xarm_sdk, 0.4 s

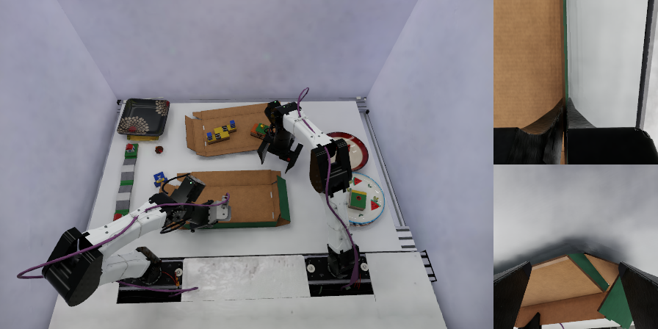R 373 -125 60, -5 1 -100, -46 -89 1, 92. L 147 112 46, 0 -61 -79, -100 0 0, 2. Camera -158 4 953, 51 -2 -86, -3 -100 1
right.set_servo_cartesian([373.3, -125.1, 59.9, 179.3, 2.8, -27.4])
right.set_gripper_position(850)
left.set_servo_cartesian([146.9, 111.7, 45.8, 180.0, -37.7, -89.8])
left.set_gripper_position(23)

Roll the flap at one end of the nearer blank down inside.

right.set_servo_cartesian([373.7, -134.3, 58.6, 177.0, 1.3, -27.5])
left.set_servo_cartesian([147.0, 111.7, 45.9, 180.0, -37.7, -89.8])
left.set_gripper_position(0)
